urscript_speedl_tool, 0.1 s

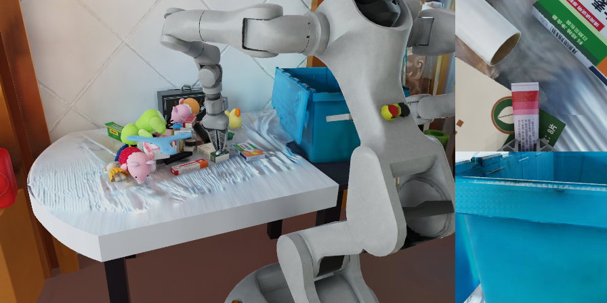R 435 393 1305, -36 34 87, 92 1 39, 119. L -30 559 1393, 9 97 22, 93 0 -35, 10. Camera 611, 0 38 93, 100 -1 0

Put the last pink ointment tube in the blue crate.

speedl(in_tool([0.000, 0.000, 0.000, 0.00, 0.00, 0.00]), a=5) # right
rq_move(3) # right
speedl(in_tool([0.016, -0.004, -0.091, 0.02, -0.05, 0.00]), a=5) # left
rq_move(246) # left
